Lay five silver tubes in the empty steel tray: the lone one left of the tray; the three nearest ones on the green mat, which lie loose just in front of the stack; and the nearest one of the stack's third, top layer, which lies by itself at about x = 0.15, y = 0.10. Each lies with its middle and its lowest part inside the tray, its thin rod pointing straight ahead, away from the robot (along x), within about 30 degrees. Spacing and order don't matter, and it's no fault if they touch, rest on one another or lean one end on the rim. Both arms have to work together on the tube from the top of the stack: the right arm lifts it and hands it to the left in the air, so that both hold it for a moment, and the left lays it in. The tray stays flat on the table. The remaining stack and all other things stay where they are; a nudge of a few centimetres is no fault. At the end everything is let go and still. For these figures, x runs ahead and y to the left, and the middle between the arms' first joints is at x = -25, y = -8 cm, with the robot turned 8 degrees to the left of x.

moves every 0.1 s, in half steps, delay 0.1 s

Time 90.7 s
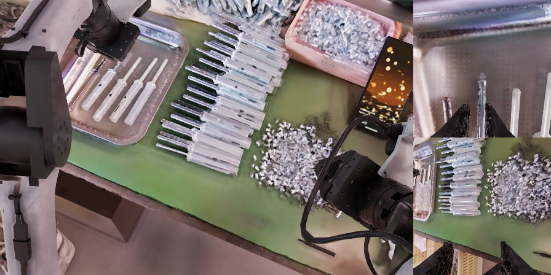C566 R537658308467573560576558472040 L458698380512598518587498450015

L492356417500500500500
L493346436508500499535
L496348455512500498535
L499402479508500499518
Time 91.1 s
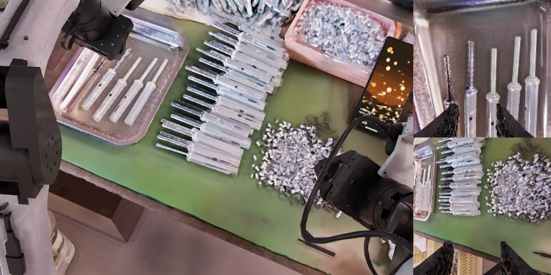C566 R537658308467573560576558472040 L457682371512598517587498450049

L502444493506502498500
L502460493
L502460495506500498500
L502460495508502499500
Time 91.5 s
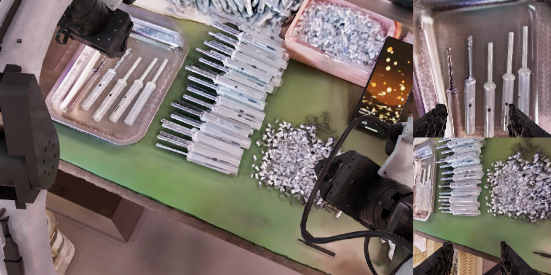C566 R537658308467573560576558472040 L457680371512598516587498450049

L502460495508502499500
L500460496508500499500
L500460496508500499500
L500460496508500499500
L500460496507500497500
L500460496507500497500
L502462495506500498500
L503462497506502498500
L503460497507502497500
L503460497508502499500
L504460499508502499500
L504460499508502499500
L501460497508500499500
L499460498508500499500
L499460498508500499500
L499460498508500499500
L501460497508500499500
L501460497508500499500
L501462497508500499500
L499462498508500499500
L499462498508500499500
L501462497508500499500
L501462497508500499500
L501462497508500499500
L499462498508500499500
L499462498508500499500
L499466498506500498500
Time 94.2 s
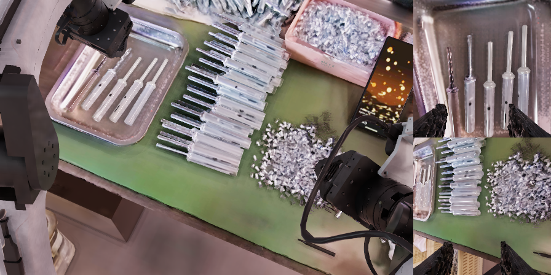C566 R537658308467573560576558472040 L457678371512598517587498450049

L501476497
L501478497
L503478501
L503478501
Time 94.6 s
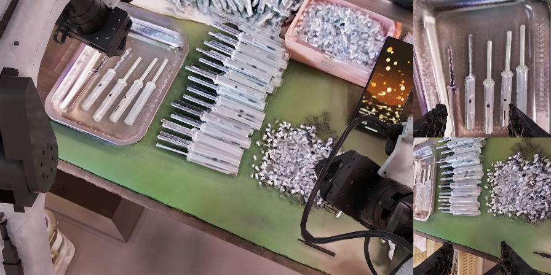C566 R537658308467573560576558472040 L457677370512598517587498450049

L503478503
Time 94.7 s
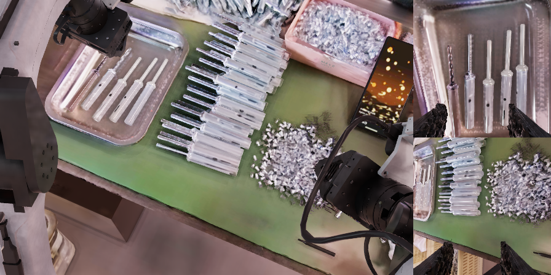C566 R537658308467573560576558472040 L457677370512598517587498450049

done
